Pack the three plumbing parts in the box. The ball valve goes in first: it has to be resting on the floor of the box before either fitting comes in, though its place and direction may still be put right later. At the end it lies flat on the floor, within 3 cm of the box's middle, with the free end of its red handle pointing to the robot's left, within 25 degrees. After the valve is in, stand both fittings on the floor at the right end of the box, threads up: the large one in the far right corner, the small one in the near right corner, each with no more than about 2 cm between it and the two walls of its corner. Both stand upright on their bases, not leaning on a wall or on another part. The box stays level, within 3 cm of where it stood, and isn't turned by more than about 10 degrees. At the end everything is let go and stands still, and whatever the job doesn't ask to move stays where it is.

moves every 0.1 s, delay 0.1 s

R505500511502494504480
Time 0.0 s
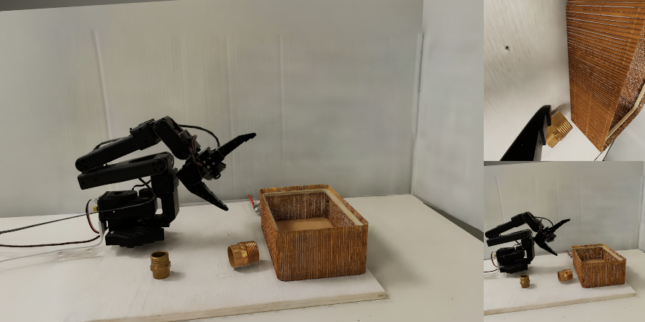C513 R496552404558582497582442502114

R512498520503490507480
R513500525504489510465
R512501526503490512476
R513501528501491513465
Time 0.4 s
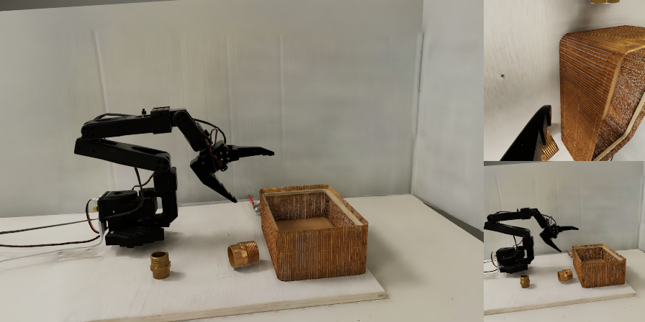C513 R500552412549587507586451510082

R516500531501493513476
R510501520500496508485
R510501520499497509485
R514501526498498512488
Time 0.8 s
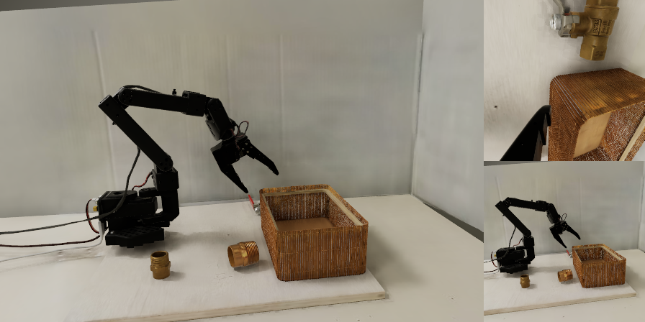C513 R505551423534593511592464517051

R513502526497497512492
R511503523496499511500
R510502521496501509500
R509502518496501508500
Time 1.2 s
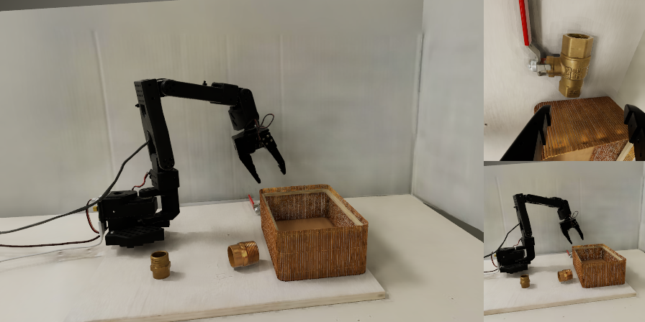C513 R511551433520598508596479521041

R507501514497502506500
R506501511497502505500
R504504506497502505500
R504507505498503504500
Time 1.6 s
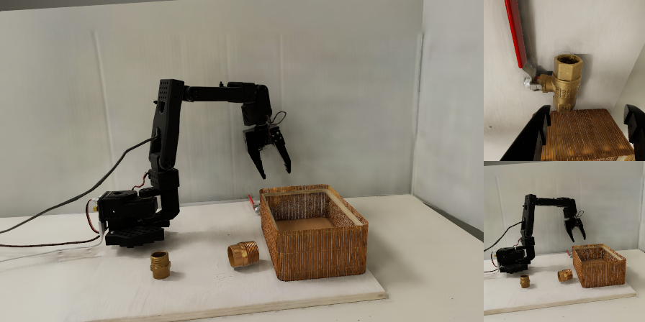C513 R513552438510600503598490519041

R502507506498503503500
R502507507498502503500
R501507508498502503500
R501507509498501502500
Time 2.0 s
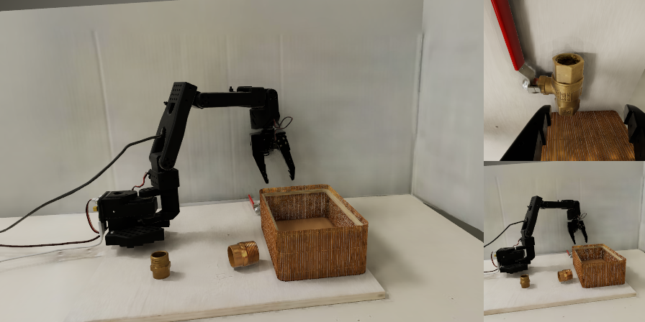C513 R514554437503600498599498511041

R500504509
R499502508
R499501509501497499500
R498501509501497499500
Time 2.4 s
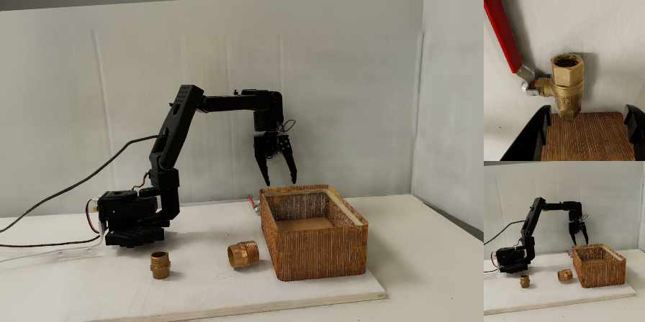C513 R515555437500600496600501508041

R499501509501497499500
R499501509501497498500
R499501509501497498500
R499501509501496498500
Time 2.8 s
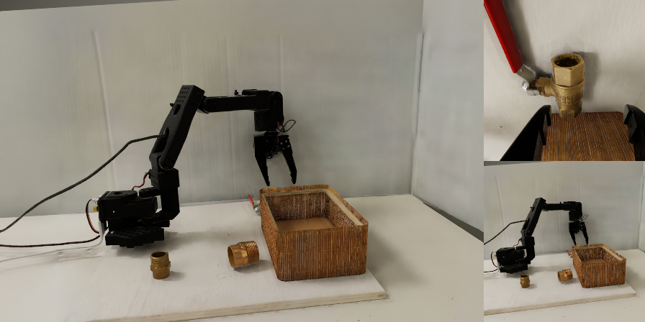C513 R515556437499600496600501508041

R499501509501497498500
R500500501502496497500
R501499495502496496500
R501499491502497497500
R502499492
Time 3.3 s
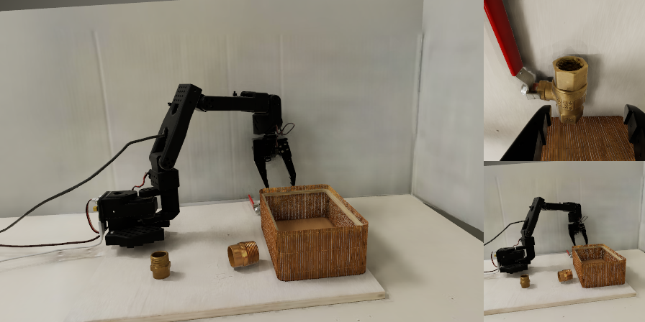C513 R514557437500600496599500511041

R503497492
R503498490
R503498490
R503498490501500498500
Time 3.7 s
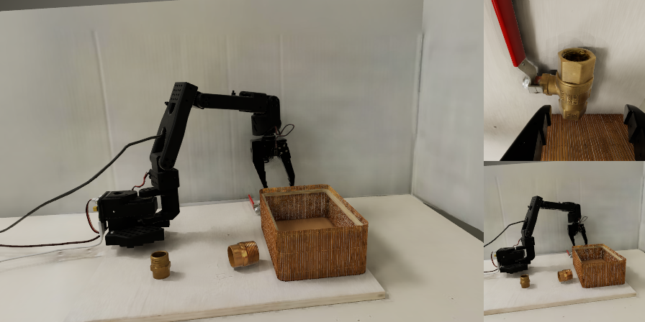C513 R514557435500600496599500514041

R503498491
R503498490
R502498493501499498500
R502499496
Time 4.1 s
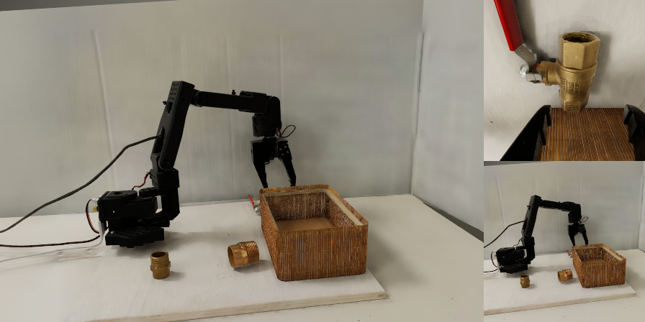C513 R514557432500600497599500514041

R503498498
R502498497
R502498497
R502498498
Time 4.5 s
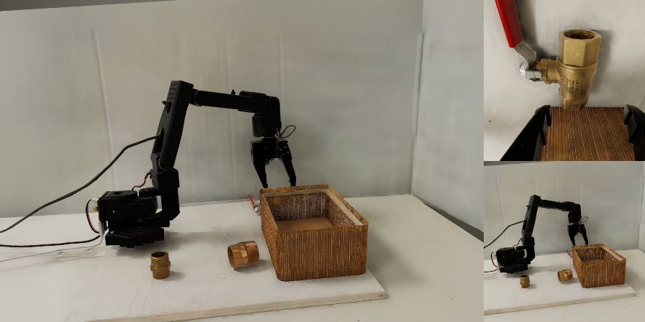C513 R514557431501600497599499515041

R502499499
hold
hold
hold
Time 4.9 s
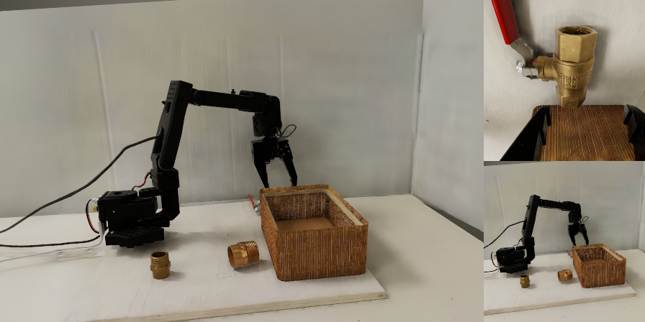C513 R514557431502600498599498515041

hold
R500502493500503501500
R501506485499506502500
R500514489499504502500
R498520496
R497521499
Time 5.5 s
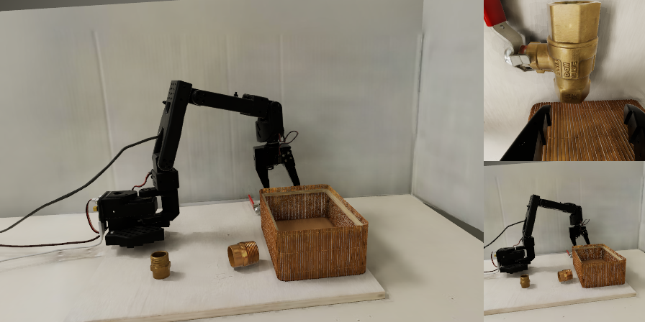C513 R515560427502600498599498510041

R498519499
R498516499
R498511499
R500506500499500502478
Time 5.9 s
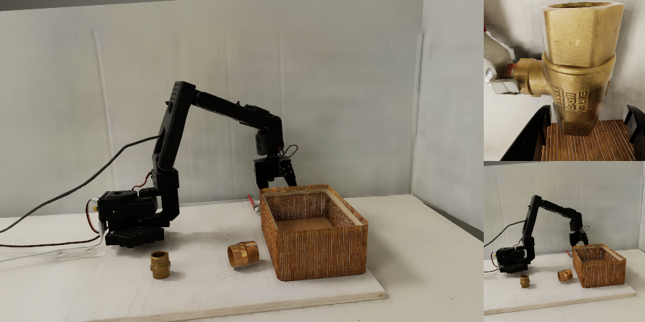C513 R515565428503600498599497510041

R503502500499500502478
R502502500499500502467
R501501500500501501474
R500501499500501501474
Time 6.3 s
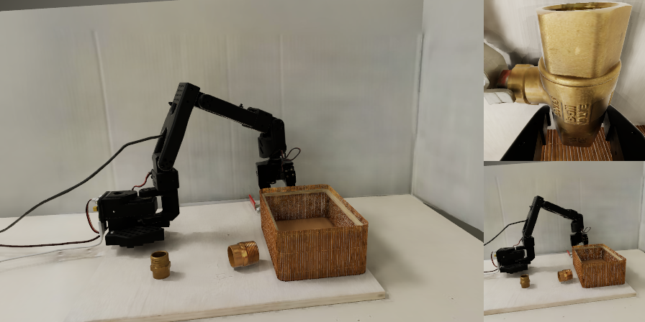C513 R516566428502600498599498510028

R500501500500501501474
hold
R500486499501501497490
R500470500503500493490
R500457500504500490490
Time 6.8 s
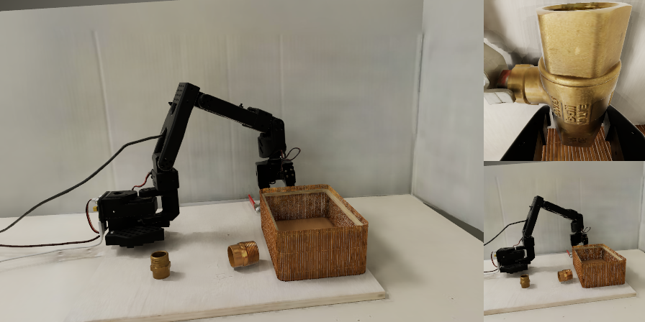C513 R515566427500600497599500510028

R508444504507500484490
R506442503506500485490
R506441503506500486490
R505461502504500489490
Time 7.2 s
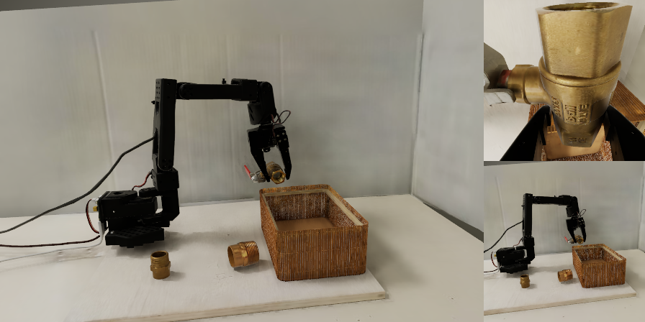C513 R515547427511599502599489509028

R504483502503500493490
R501494501501500497490
R501495501501499497490
R501494501501500497490
R501494501501500497490
R502495500501500497490
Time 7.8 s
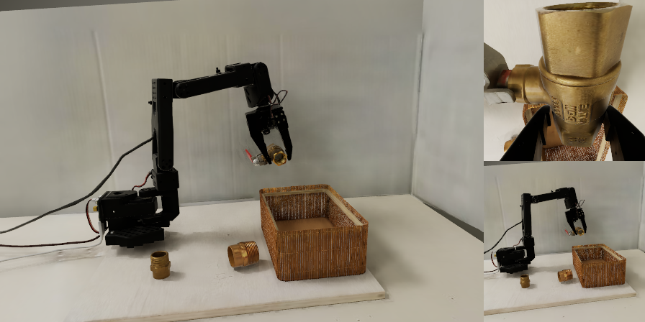C513 R516542427517599504598483509028

R501496501
R501497500
R501498501
hold
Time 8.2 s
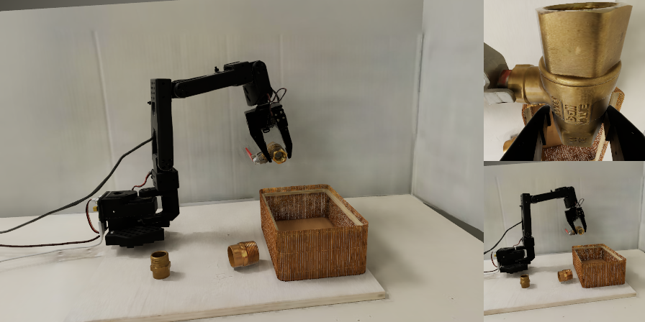C513 R516541427518598504598482509028

hold
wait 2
R503501485499503499490
R506501470498505498490
R504501474498505499490
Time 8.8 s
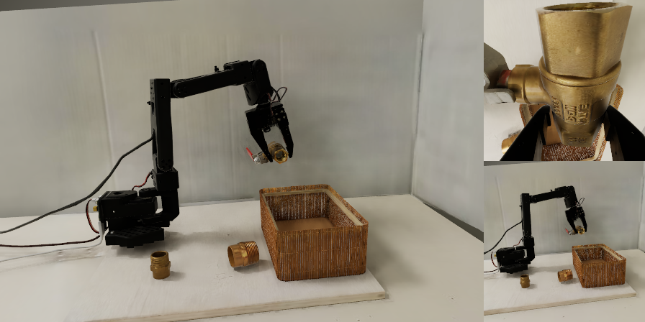C513 R517540424519598504598481508028

R505501476498505500490
R506502469498505500490
R507502467498507499490
R506502468498507500490
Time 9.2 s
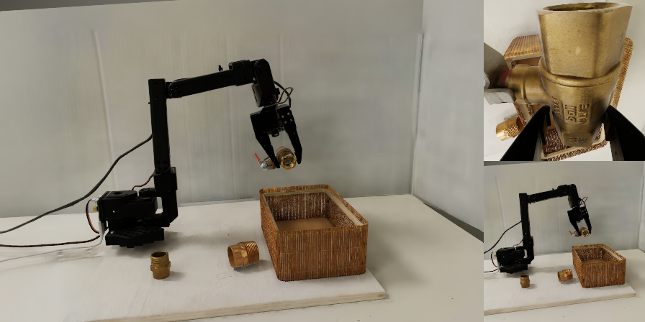C513 R519540412520598500598480501028

R505502466497506501490
R505503468498506501490
R505504469498505502490
R506504466497504502490
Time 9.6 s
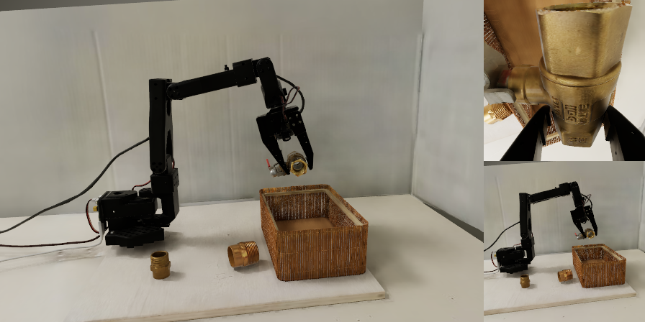C513 R522540400523597495597477494028

R505503468498504501490
R503513472499504505490
R503522474500503509490
R501530484502502511490
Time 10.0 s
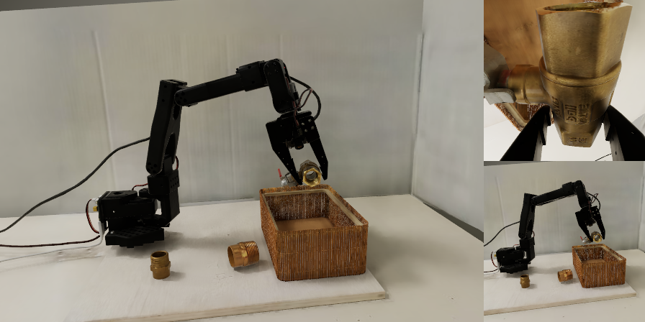C513 R524542387521597491597478490028

R500534493503501512490
R498536499504500513490
R498535500504500513490
R499532500503500510490
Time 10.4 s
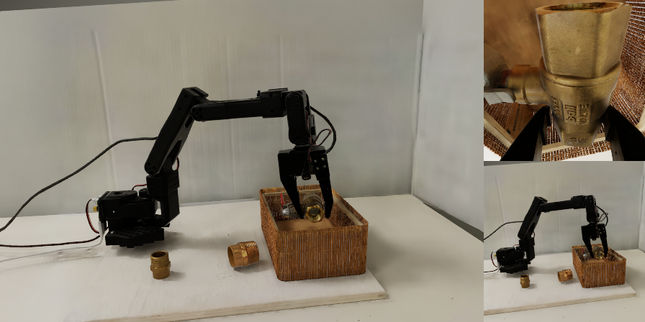C513 R524554384505600495599495488028

R499531499502500507490
R497526500502500505490
R496521501501500504490
R495514501501500504514
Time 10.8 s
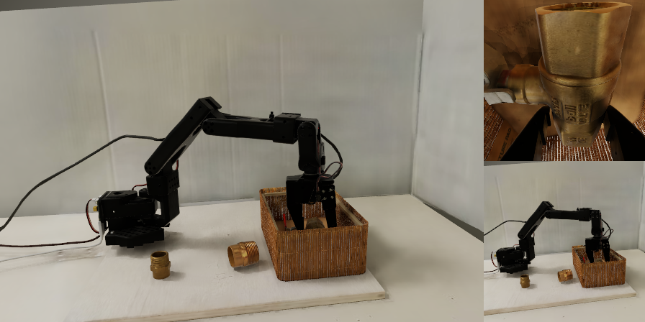C513 R524564384499600496599501488028

R496508500501500503509
R496508500501500503507
R496507501501500503500
R495508501501500503500
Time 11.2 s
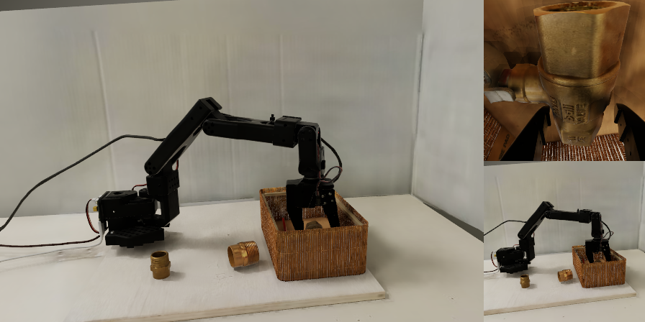C513 R524564384499600496599501488036

R495508501501500503500
R495500501
R495492501
R497482501500500500500
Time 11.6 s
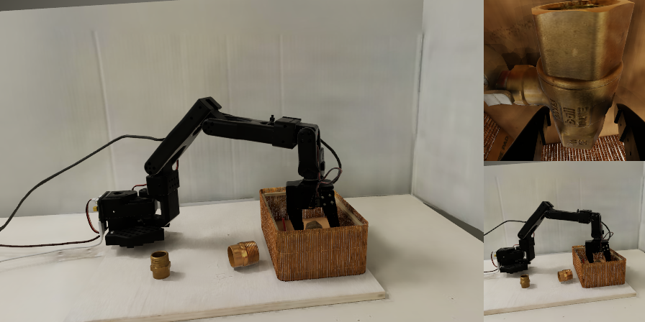C513 R524564384499600496599501488036

R499475501499500498500
R500467499498500493500
R499464499497501489500
R492466499496502487500
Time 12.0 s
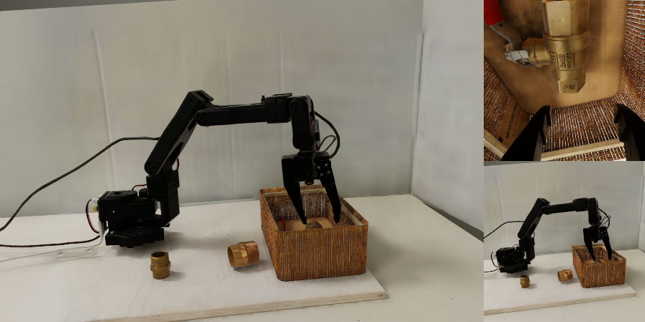C513 R525552384507600494599492488036

R487471499496502488500
R491483499498502492500
R497496499
R498503500
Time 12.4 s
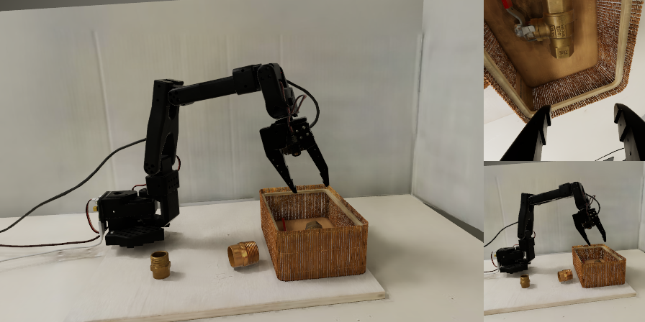C513 R522542383521597489597478487036

R498503500
R499502500
R499502501
R499502500
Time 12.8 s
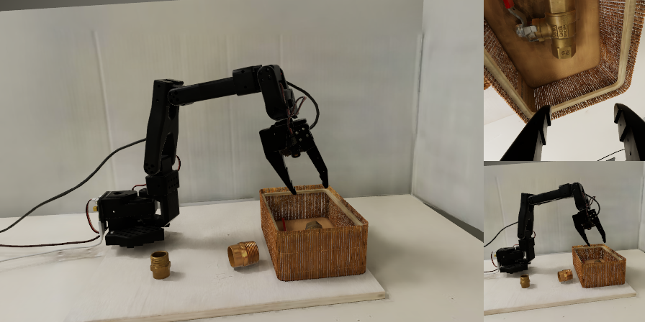C513 R521543383520597489597478487036

hold
hold
hold
R486503498500498502494
R471506495499497504494
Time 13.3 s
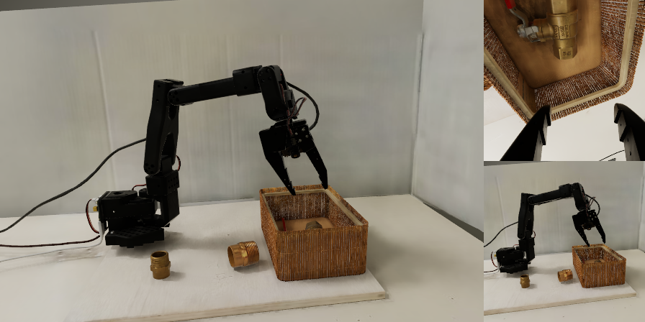C513 R520543383519598490597480487035

R476503496499498502495
R476503496499500502490
R469506495500499504491
R465506493500500504495
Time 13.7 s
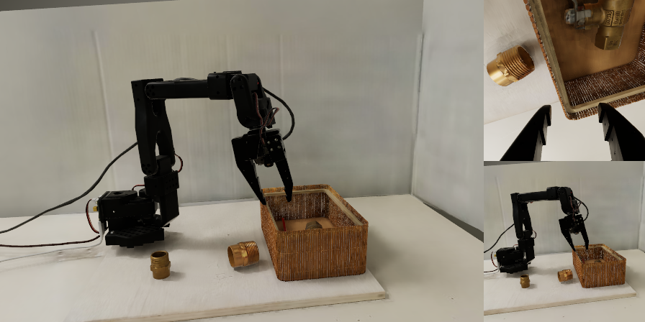C513 R509546382514599490598485489025

R480503496
R480503496500502501500
R471505495500503503500
R465506494500504503500
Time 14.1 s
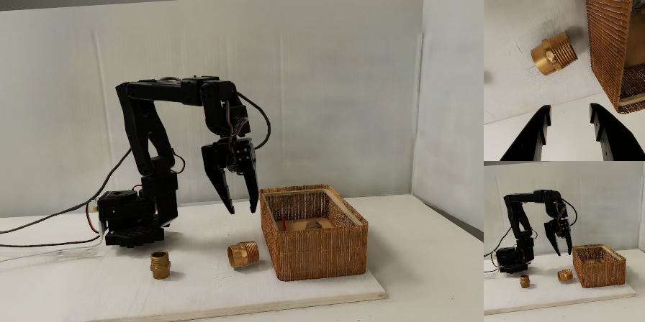C513 R498548380510599490599489487022

R480503497
R480503497501505502500
R473505496502508503500
R471506496502509503500
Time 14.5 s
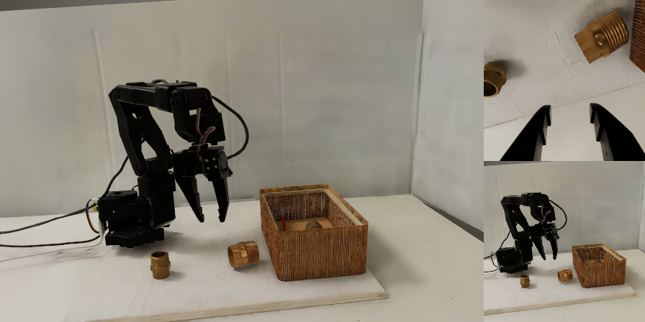C513 R488550377506599490598492480022

R477504498502506503500
R487502499502503502500
R490505500502502502500
R490508500
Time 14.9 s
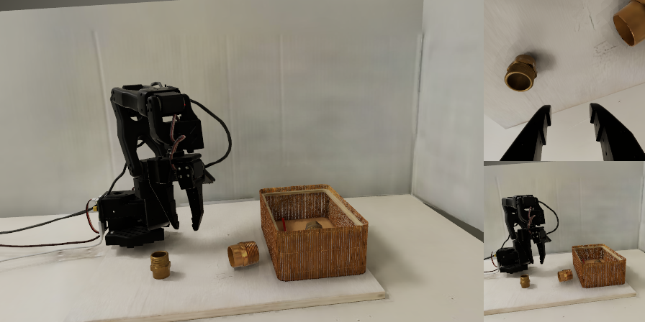C513 R480551376503600492596495472022

R490507500502501502500
R493505498
R494505499501500501500
R494505499
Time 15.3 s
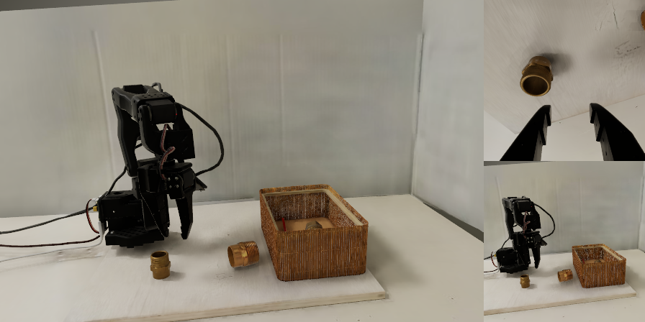C513 R476554376501600495596498471022

R494505499501500501500
R495505500502501501500
R497504500
R498502500
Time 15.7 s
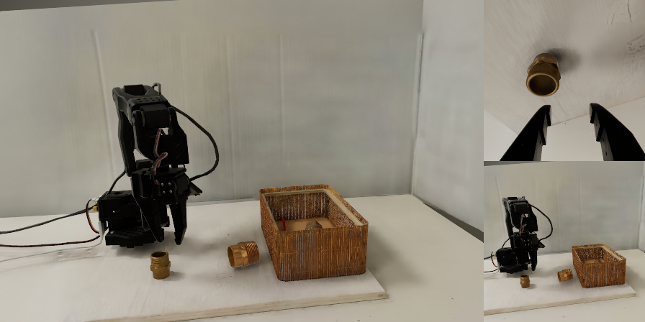C513 R474555375500600494595498469022

hold
hold
hold
R499504502500500500500
R498506503
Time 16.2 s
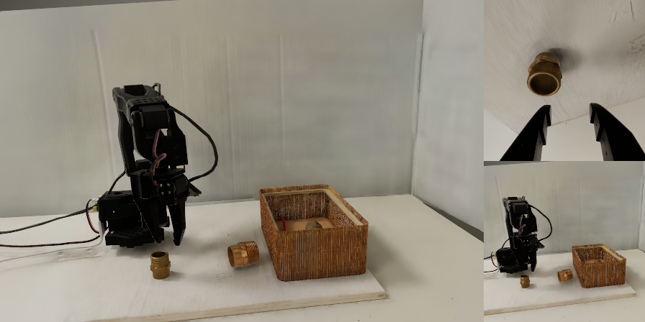C513 R474556375500600494595498469022

R498510502
R499513501501500500500
R499513501
R499511501
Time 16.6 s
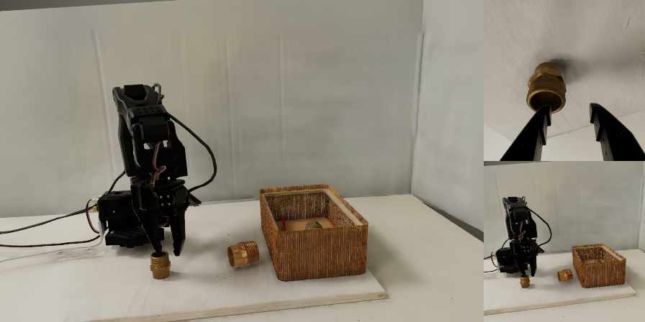C513 R474560376500600494595498469022

R499508501
R500505501
R504501499500498500485
R508499498499495500485
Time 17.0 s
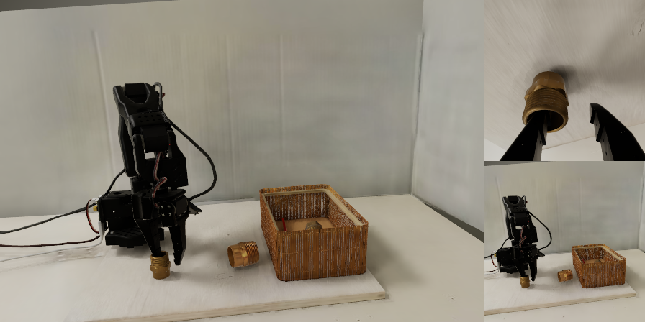C513 R473563376500600495595498469019

R506499498499496500485
R503499498499498500494
R502499499
hold
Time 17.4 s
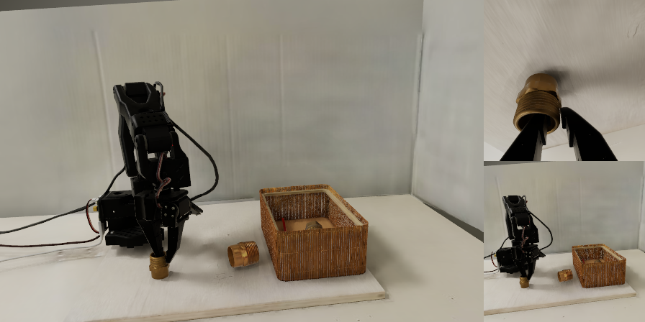C513 R474563376500600495596498471005

R502499499
R503484499497503498496
R504469499493508496496
R514460500491505493496
R523457500491499492496
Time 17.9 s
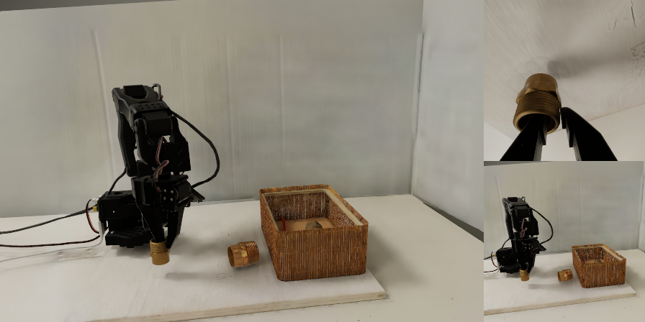C513 R476556376502600491594495467005

R530460502493494493496
R533463503495492493497
R520479503498495496497
R506495502
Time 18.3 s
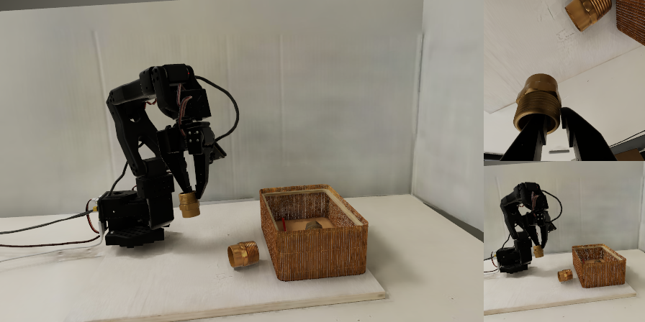C513 R487540376515597481595481475005

hold
hold
hold
R515499502500494500497
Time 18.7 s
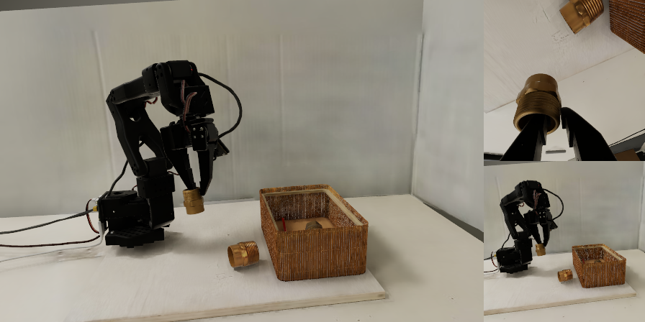C513 R488539376515597481595481476005

R530499502499487499497
R522500502499491499497
R522501503500492500497
R531500503500489499497
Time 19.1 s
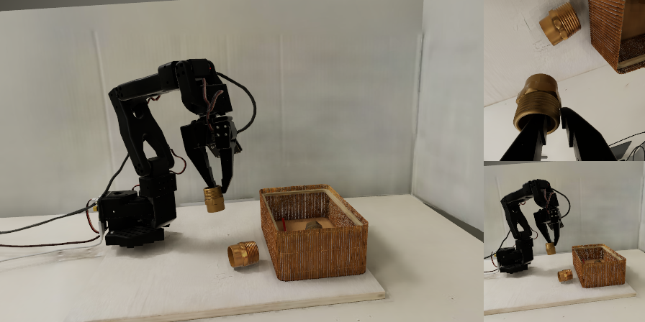C513 R496539377516597484598482488005

R531500503499490499497
R530501504500491500497
R534501504500491500497
R528501504500493500497
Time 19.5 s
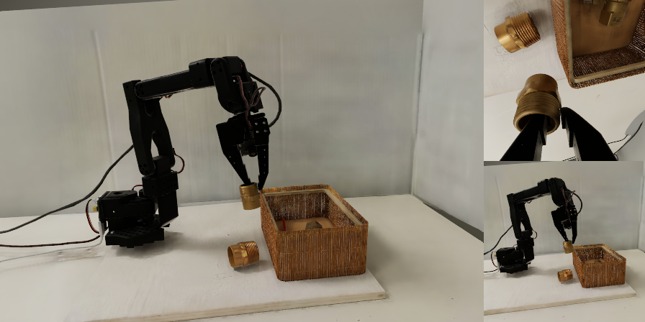C513 R509539378520597486598480502005

R527506503501495502497
R530511502502495504497
R520511502501496504497
R507517497502500505497
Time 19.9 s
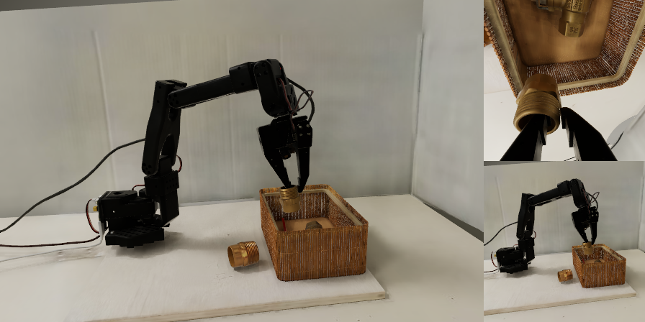C513 R521542379518598488598483510005

R501524492503503507497
R500527491503504507497
R498529494504503508497
R496526492503504506497
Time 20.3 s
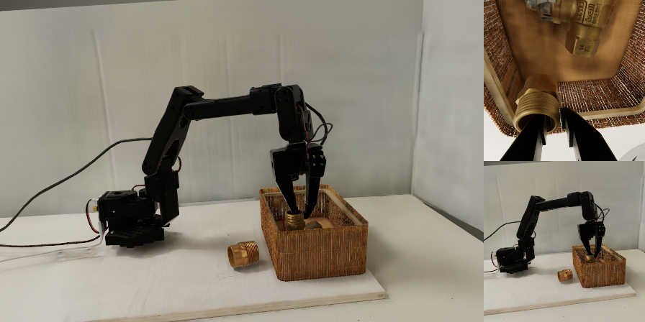C513 R522552378507600493599494509005

R495526493503504506497
R496519496502503503497
R498514498
R499506499500501500514
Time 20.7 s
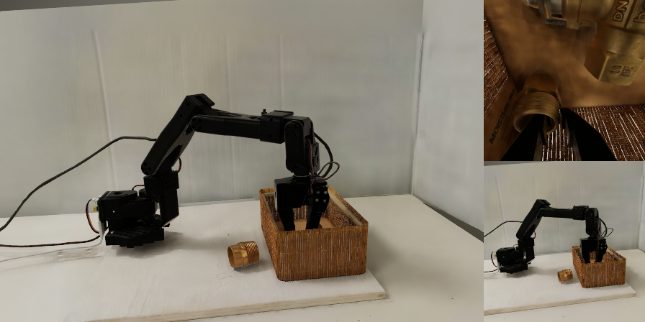C513 R520561376500600496600500506005

R499502498500501500509
R499501498500501500506
R499501498
R499500498
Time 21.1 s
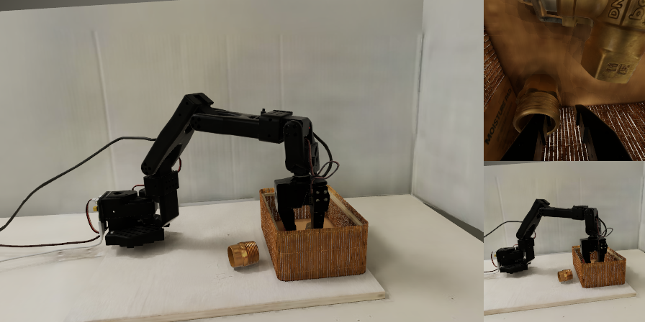C513 R521561376501600495600499505013

R498501499
R497495499
R496489498500502500500
R499475499498501496500
R501462499496500493500
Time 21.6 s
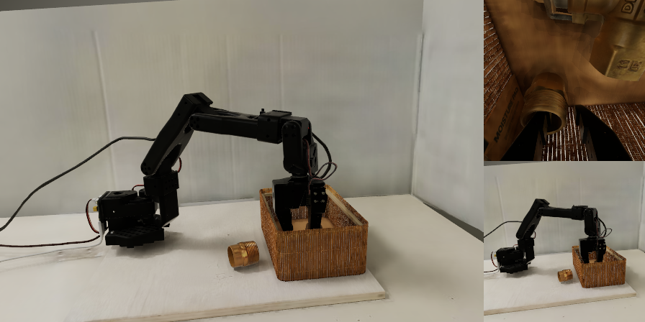C513 R519560376500600496600500504013

R497456500494501487508
R490456501492502483508
R493473501494501488505
R498490500498500496500
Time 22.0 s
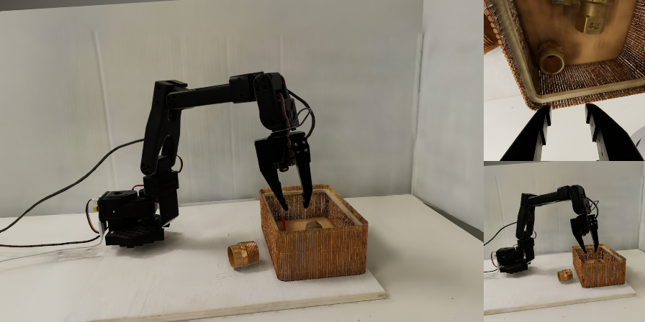C513 R517544376516598488599484503020

R500498500
hold
hold
hold
